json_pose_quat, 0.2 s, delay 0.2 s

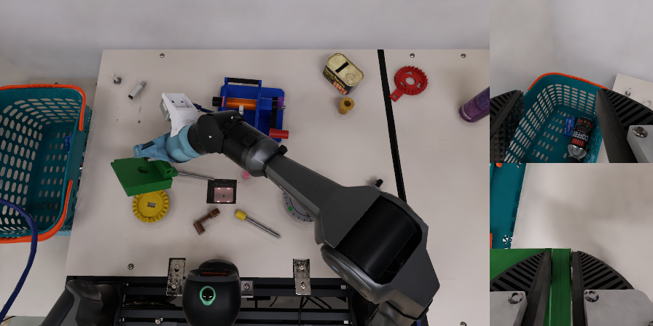R 306 169 90, 10 64 -76, 32 -74 -59, 18. L 233 429 291, 84 39 -37, 42 -91 0, 67. Camera 109 -27 685, 29 1 -96, 1 -100 -1
{"right": {"position": [0.306, 0.169, 0.090], "rotation": [0.332, -0.928, -0.134, -0.100], "gripper": 0.018}, "left": {"position": [0.233, 0.429, 0.291], "rotation": [0.120, -0.809, -0.178, -0.547], "gripper": 0.067}}

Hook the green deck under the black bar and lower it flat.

{"right": {"position": [0.293, 0.137, 0.119], "rotation": [0.373, -0.927, 0.032, -0.030], "gripper": 0.000}}
